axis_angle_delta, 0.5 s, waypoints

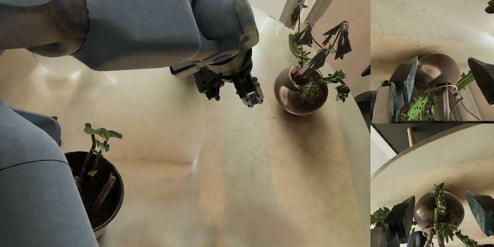R 592 -300 90, 9 48 -87, -98 18 -1, 62. L 581 -62 93, 29 -44 -85, 95 23 21, 61. Camera -7 206 845, 55 -14 -82, -8 -99 12

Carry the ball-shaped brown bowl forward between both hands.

right position: 0.6 -0.3 -0.1; rotation: -0.72 0.70 -0.04 0.6; gripper: 6.1
left position: 0.6 -0.6 -0.4; rotation: 1.00 0.04 -0.01 0.4; gripper: 6.0
